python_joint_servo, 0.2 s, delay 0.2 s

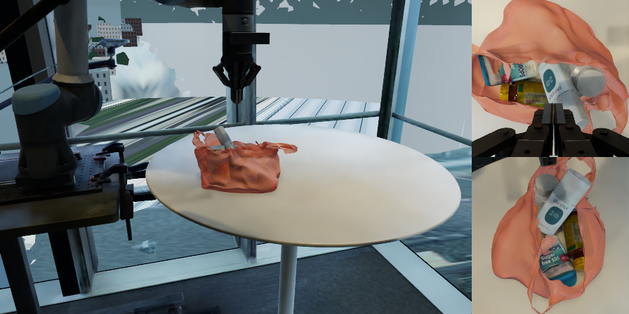R joints -212 -83 101 -107 -90 46, 511 -166 238, -1 0 -100, -98 -20 1, 1. Camera 283 -1089 420, 22 91 -35, 97 -24 1
arm.servo_j([-3.708, -1.456, 1.758, -1.864, -1.571, 0.804])
arm.gripper.move(0.001)

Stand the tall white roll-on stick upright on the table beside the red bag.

arm.servo_j([-3.746, -1.601, 2.003, -2.128, -1.483, 0.901])
arm.gripper.move(0.041)
